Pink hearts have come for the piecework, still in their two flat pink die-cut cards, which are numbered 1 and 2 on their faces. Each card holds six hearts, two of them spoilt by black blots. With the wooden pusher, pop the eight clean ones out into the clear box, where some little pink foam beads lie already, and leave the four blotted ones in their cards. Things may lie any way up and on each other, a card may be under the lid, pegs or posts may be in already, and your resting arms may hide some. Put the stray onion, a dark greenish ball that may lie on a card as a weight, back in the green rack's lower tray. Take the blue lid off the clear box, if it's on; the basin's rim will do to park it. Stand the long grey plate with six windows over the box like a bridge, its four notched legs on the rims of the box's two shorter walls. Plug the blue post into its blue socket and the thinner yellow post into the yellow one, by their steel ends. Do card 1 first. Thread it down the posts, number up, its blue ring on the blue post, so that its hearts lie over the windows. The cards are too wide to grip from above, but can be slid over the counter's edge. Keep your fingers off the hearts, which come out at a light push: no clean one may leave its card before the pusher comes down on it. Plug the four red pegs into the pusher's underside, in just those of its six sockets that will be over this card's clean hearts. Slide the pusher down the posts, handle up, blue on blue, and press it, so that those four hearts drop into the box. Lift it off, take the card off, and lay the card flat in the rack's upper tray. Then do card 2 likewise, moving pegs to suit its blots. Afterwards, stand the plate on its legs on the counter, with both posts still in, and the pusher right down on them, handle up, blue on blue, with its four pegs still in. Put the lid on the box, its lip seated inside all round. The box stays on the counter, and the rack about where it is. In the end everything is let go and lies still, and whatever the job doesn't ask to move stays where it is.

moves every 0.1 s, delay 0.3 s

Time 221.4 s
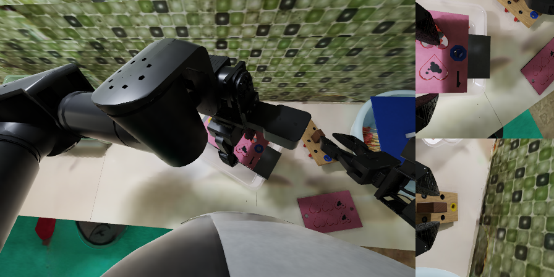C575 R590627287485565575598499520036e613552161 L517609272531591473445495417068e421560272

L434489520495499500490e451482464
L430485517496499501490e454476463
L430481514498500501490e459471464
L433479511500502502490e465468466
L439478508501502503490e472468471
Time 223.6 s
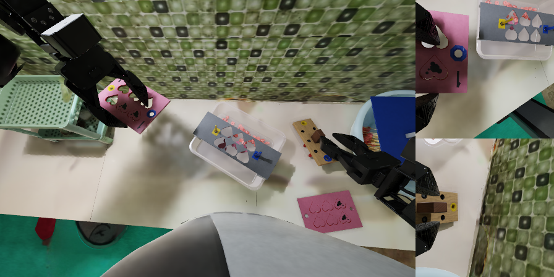C575 R590627287485565575598499520036e613552161 L447592295531590469448489416068e384539240

L420505528504483500490e497502488
L416505518504483501490e497501487
L417505507503483501490e497500487
L422505498502484501490e497500488
L430505491502487501490e498499489
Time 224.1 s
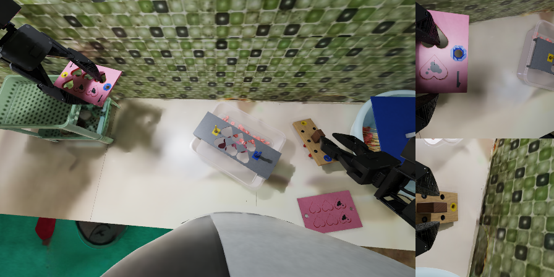C575 R590627287485565575598499520036e613552161 L410594311538592486472497404068e383540234

L442504488501489501490e498499491
L457503488500491501490e499499493
L475502492500495501490e499500495
L490501496e500500497
L498501499
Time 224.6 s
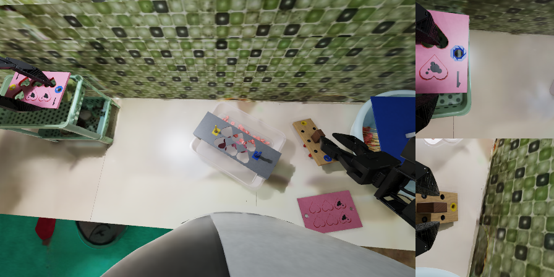C575 R590627287485565575598499520036e613552161 L378596308538592498493500400068e382539230

hold
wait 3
L499502500
L499504500
L500505500
L500506500501500500490e496487496
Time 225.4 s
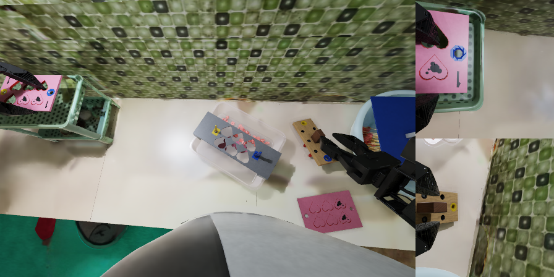C575 R590627287485565575598499520036e613552161 L376597307538593498495500400068e382539229

L500506499e495483496
L498507496
L499507498
L500506499
L500505499
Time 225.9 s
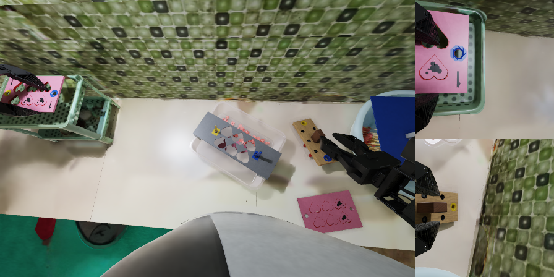C575 R590627287485565575598499520036e613552161 L376600307537593499495501400068e381535228

L501505500501499500490e498490498
L501505500e498489499
L499506497
L500506499
L500506499
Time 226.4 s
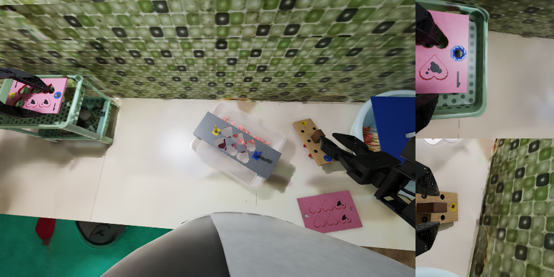C575 R590627287485565575598499520036e613552161 L376602307537593500496502400068e380533228

L501506499
L500506500
L500505500
L500505499
L500505500
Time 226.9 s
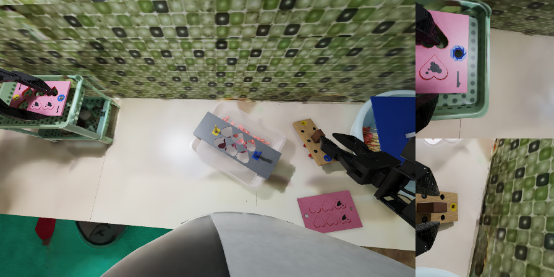C575 R590627287485565575598499520036e613552161 L376605307537593500496502400068e380531229

L500506500
L500504499
L500502499
hold
hold
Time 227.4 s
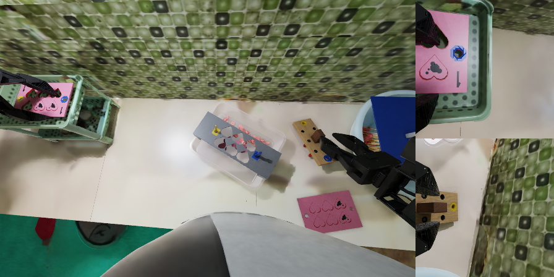C575 R590627287485565575598499520036e613552161 L376607307537593500496502400068e380530230

hold
L501500501500500501514
L500500500500500501507
L501500500500500500505
hold
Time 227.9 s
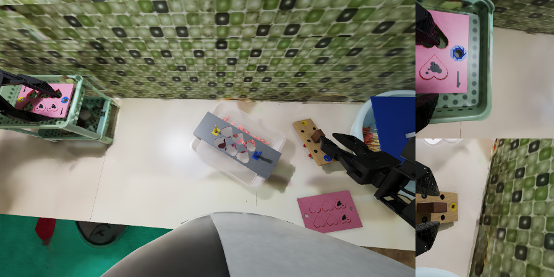C575 R590627287485565575598499520036e613552161 L375608307537593500496501400068e380530230

hold
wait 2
L497478499
L494456499
L496466505
L499488504
